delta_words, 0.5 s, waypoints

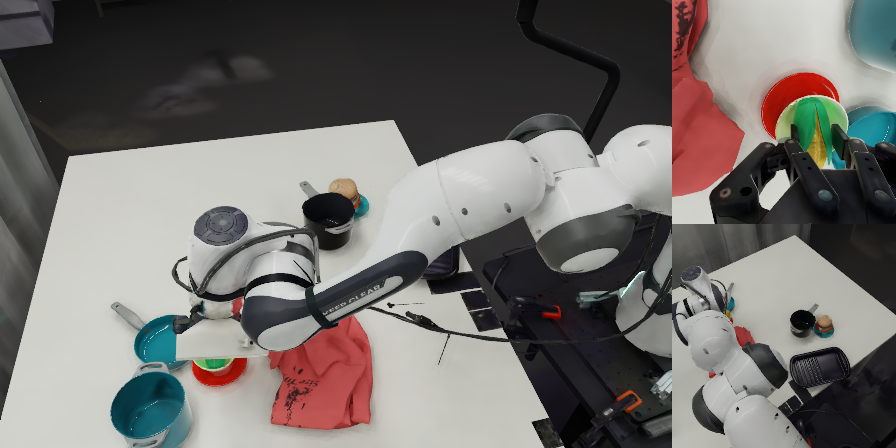R -218 815 543, -20 97 10, -97 -18 -17, 40. Camera 866, 0 69 73, 100 0 0

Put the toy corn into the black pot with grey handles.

R right 2 away 1 tipaway 0
